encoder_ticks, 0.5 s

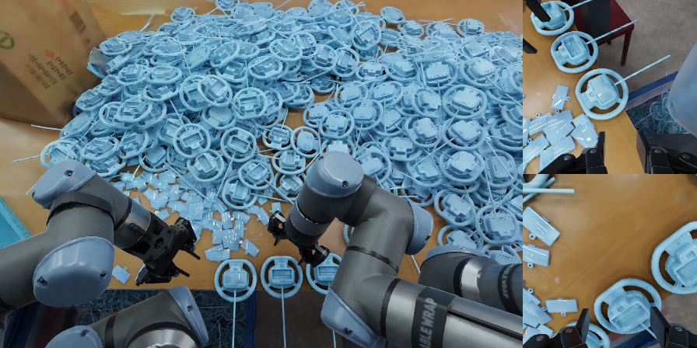R joints -29 -75 -143 -49 104 101, 209 -66 77, -19 15 -97, -64 -77 1, 67. L joints -66 -49 -144 -99 74 -215, 174 156 120, -22 -40 -89, -88 48 0, 37. Camera 78 -1 750, 45 0 -89, 0 -100 0
1721,1192,421,1489,3233,3202,67,1295,1491,411,922,2892,-393,37

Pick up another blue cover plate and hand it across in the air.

1751,1241,424,1460,3147,3482,67,1291,1486,414,922,2894,-393,37
